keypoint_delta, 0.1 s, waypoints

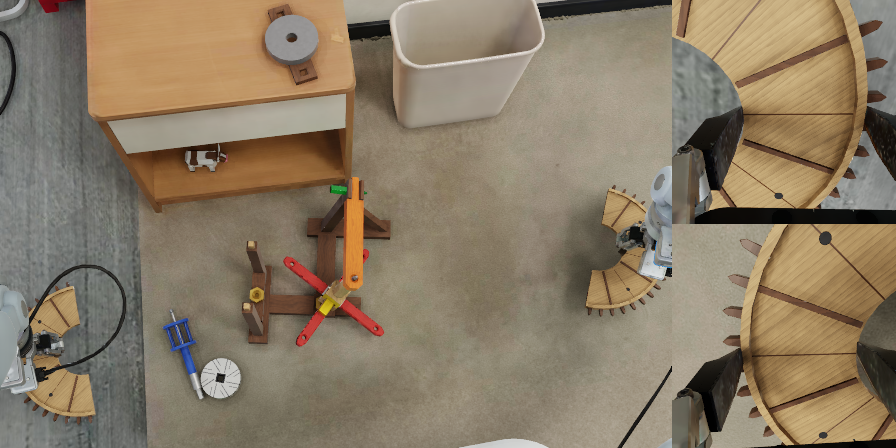R 574 1355 415, 14 99 -4, -95 14 28, 74. L -542 1372 228, -13 99 -4, -95 -14 -27, 74. Camera 1443, 0 94 34, 100 0 0

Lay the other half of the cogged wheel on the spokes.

R493499497462506512539495490 L500500500540505511460494490
